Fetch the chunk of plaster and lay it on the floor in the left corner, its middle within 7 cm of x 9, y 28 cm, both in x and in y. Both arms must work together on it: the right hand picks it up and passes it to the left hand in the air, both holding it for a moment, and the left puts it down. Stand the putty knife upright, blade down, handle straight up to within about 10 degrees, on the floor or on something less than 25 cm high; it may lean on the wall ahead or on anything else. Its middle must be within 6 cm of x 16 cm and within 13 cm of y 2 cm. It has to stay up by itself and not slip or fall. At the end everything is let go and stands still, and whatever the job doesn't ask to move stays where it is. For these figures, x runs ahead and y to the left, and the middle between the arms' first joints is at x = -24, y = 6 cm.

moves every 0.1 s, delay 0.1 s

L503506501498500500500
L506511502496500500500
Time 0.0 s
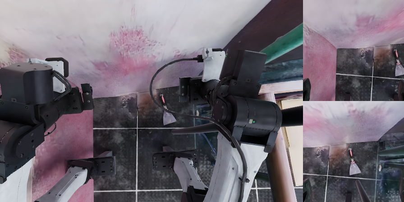C580 R542617284496587549599499510099 L450614279497586551600500507098

L515527504491498500500
L524541507486497500500
L532558508483496501491
L535567510482494501491
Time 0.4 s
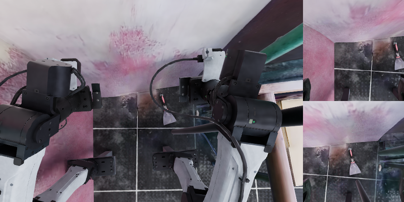C580 R542617284496587549599499510099 L456623280498591542600500505096

L537571509485492501490
L538569510487491501495
L539569510490491501493
L539569511492491500495
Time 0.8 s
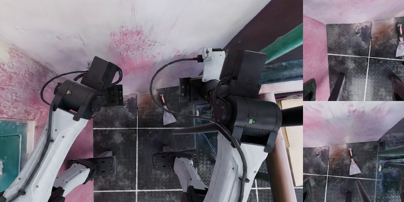C580 R542617284496587549599499510099 L468648281494597522600504507085

L540570510493491500493
L541570510493491499495
L543571510493492498493
L543572508493492498495
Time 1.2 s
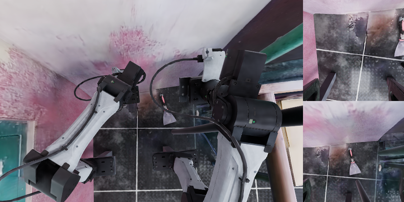C580 R542617284496587549599499510099 L481671284492599512599506511076

L542573506494492498492
L542573505494492498495
L544572506495492497493
L545570508496492496495
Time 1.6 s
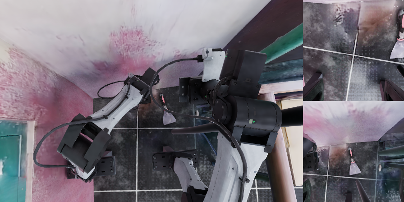C580 R542617284496587549599499510099 L493696285492600503599508515067

L547569510498493495493
L547569508498493495495
L546570507498493495500
L545571505497493495500
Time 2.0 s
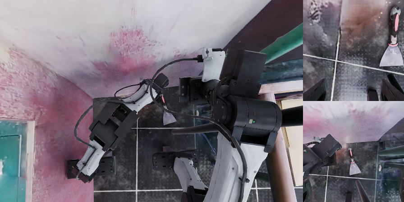C580 R542617284496587549599499510099 L509723288496600499598504519060

L543572503498493495500
L542573502498493495500
L540572500498493494500
L539571499498493494500
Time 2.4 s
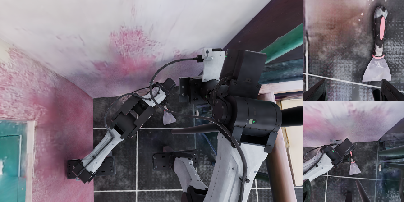C580 R542617284496587549599499510099 L521745290502600499597499523060

L532561497498494494500
L526553496499494495500
L517536494498495497500
L511525495498496499500
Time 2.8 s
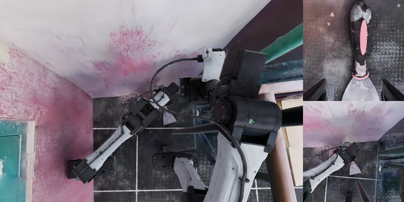C580 R542617284496587549599499510099 L532764291509600500596491527060

L505514495498497500500
L500508494498498501500
L496507491497498503500
L495507490497499503500
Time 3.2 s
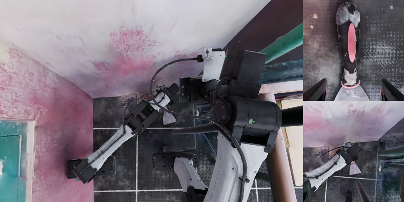C580 R542617284496587549599499510099 L535767292513599502595488528060

L494507490497499503500
L495507490497499503500
L494507491497499503500
L494506492497499503500
L495504494497499502500
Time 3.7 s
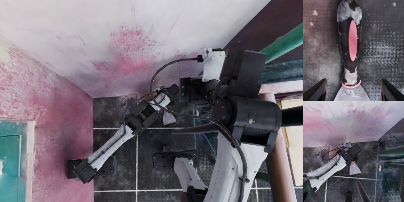C580 R542617284496587549599499510099 L535769291512599501595489529060

L497500498
L500498501
L501498502
L501498502
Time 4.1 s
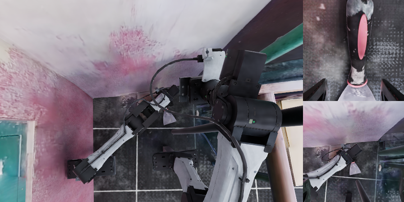C580 R542617284496587549599499510099 L533770289510600498595491530060

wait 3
L502503500502500501500
L504508498503501501500
L507518497506501502500
L509527494507501503500
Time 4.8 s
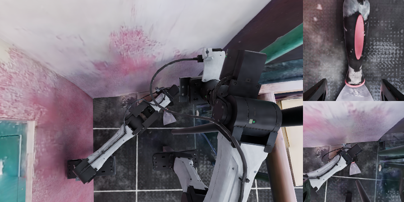C580 R542617284496587549599499510099 L534770290510599499595491530060

L507531495507501502500
L503529497505500502500
L500519502504500501500
L501511506504499501500
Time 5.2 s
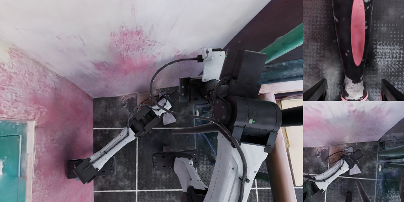C580 R542617284496587549599499510099 L536779286509600502596491528060

L500503506503500501460
L498504504502500501460
L495504501501500502460
L496504501501500502474
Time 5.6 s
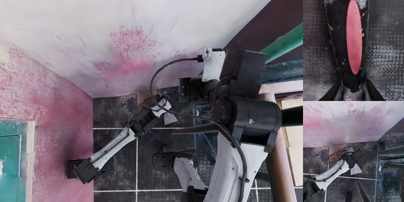C580 R542617284496587549599499510099 L538780287510599504595490528026

L496504501501500502475
L495504501501500502475
L495501500
L496497499
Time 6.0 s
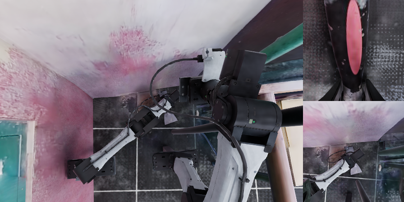C580 R542617284496587549599499510099 L538780288509599504596490528025

L496489499
L496480499
L496466501502500502490
L502451507505500500490
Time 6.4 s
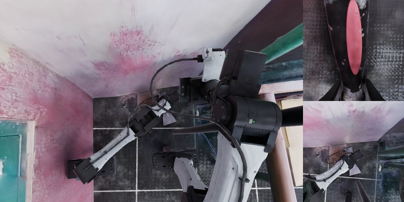C580 R542617284496587549599499510099 L534780285506600503596494528025

L508437518516501500490
L516426530527503498490
L517430538538505499490
L514439539544506501490
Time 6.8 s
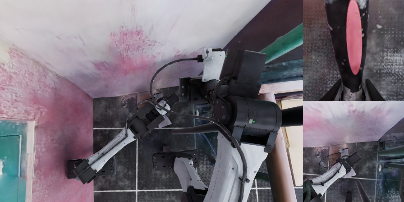C580 R542617284496587549599499510099 L527769283497599510596500527025

L504450540548506503490
L495455539550506504490
L489453542552505504490
L491445547554505503490
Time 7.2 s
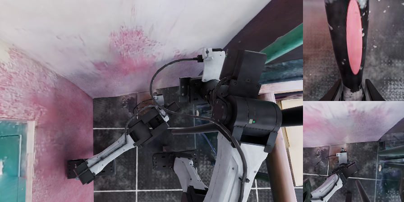C580 R542617284496587549599499510099 L521763285491589545598501518025

L499445551550504500490
L505448551546503498490
L508458544537501497490
L500472532528500498490
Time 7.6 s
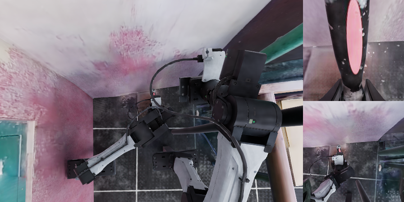C580 R542617284496587549599499510099 L517755294492565576599500511025

L497481519519499500490
L498481515513499499490
L501480513510498498490
L503480512508498497490
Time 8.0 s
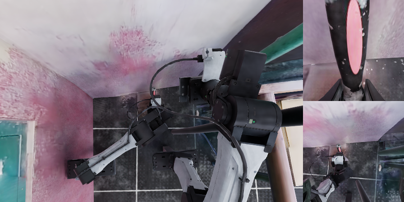C580 R542617284496587549599499510099 L516754297493553584600500509025

L502483511507498497490
L501484510506498497490
L501485509506498497490
L502488506504499498490
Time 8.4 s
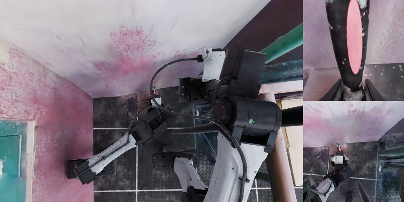C580 R542617284496587549599499510099 L516752299492550586600499509025

L504490504503499498490
L505493503
L505494502
L505495502
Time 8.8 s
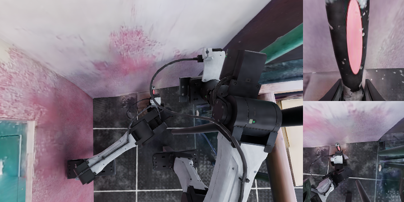C580 R542617284496587549599499510099 L515751299491548587599499511025

L505495502
L505495502
L505496502
L503498501
hold
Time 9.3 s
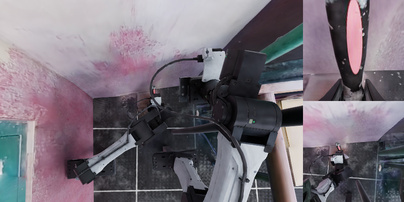C580 R542617284496587549599499510099 L516749300492547588599498511025

hold
hold
R496503496499499500492
R492505491499497500492 L501501501
R481512478497493501488 L500501502501501501490
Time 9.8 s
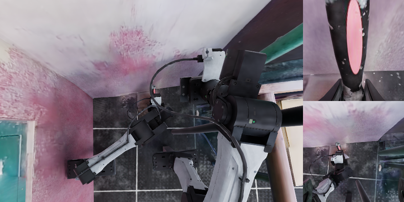C580 R541617284496587549599499511093 L516749300492547588599497511025

R472517465496489502492 L499501503503501501490
R466523449496485502489 L498501504504501502490
R465528438495483503492 L496502506506500503490
R477535431494486501488 L493504508507500504490
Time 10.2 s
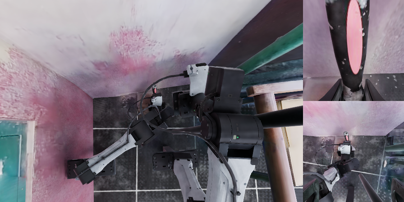C580 R533624273490589544598500521079 L518747302493545589599496510025

R489539428494490500492 L489509508508500505490
R507544431493497495488 L484513508509500507490
R519548435493502492492 L482515508510499508490
R535549443491507485488 L482513509512499509490
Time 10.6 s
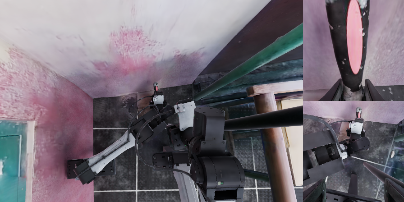C580 R530636251487590541595500530063 L519746306493537593600496509025

R547549448489511479492 L485509511513500508490
R551532460487505473500 L486507511514500508490
R550514468487498470500 L486506511513500507490
R543495478488488471500 L486506509512500507490
